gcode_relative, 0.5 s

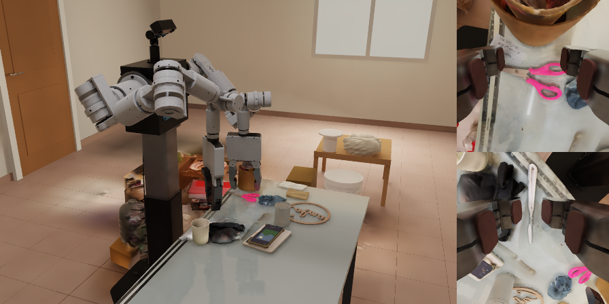R 342 -204 80, -1 0 -100, -61 79 1, 41. L 379 115 37, -3 21 -98, 99 13 0, 102. Camera 939 -1681 895, -32 88 -34, 94 34 0

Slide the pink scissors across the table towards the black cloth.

T1 G91 G1 X0.0 Y0.0 Z0.0 A0.0 B0.0 C0.0 S40.6
T2 G91 G1 X1.8 Y6.2 Z-3.8 A1.0 B0.0 C0.5 S101.2
